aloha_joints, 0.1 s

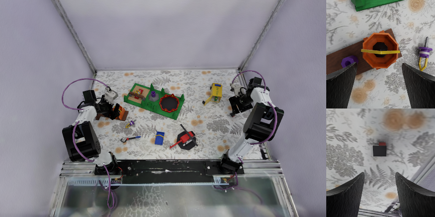R joints -23 104 76 -52 -10 -41, 323 -434 84, 24 9 -97, 34 -94 -1, 56. L joints 18 87 51 -26 35 44, 332 336 91, 56 -42 -72, -59 -81 1, 77. Camera -170 14 965, 51 2 -86, 0 -100 -2
[0.314, 1.516, 0.888, -0.450, 0.613, 0.769, 0.87, -0.394, 1.817, 1.333, -0.908, -0.171, -0.714, 0.63]

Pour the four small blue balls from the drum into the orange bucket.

[0.312, 1.377, 0.931, -0.534, 0.550, 0.660, 0.88, -0.394, 1.817, 1.333, -0.908, -0.171, -0.714, 0.62]
